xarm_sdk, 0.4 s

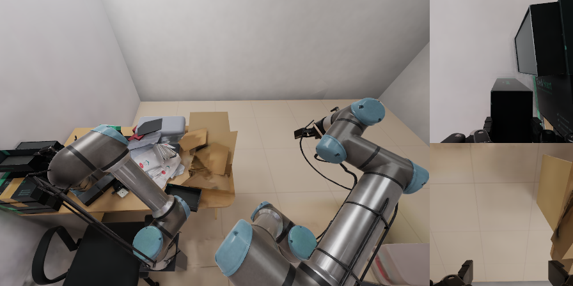R 380 -362 429, 48 2 -88, -2 100 1, 87. L 362 904 286, -7 100 0, -12 -1 -99, 48. Camera -120 53 987, 64 -1 -77, -1 -100 1
right.set_servo_cartesian([380.3, -362.0, 428.6, 179.3, 28.9, -179.3])
right.set_gripper_position(849)
left.set_servo_cartesian([362.4, 904.3, 286.2, -90.3, 6.9, 3.7])
left.set_gripper_position(463)

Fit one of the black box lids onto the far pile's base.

left.set_servo_cartesian([364.9, 902.4, 313.4, -90.2, 24.1, 3.7])
left.set_gripper_position(72)
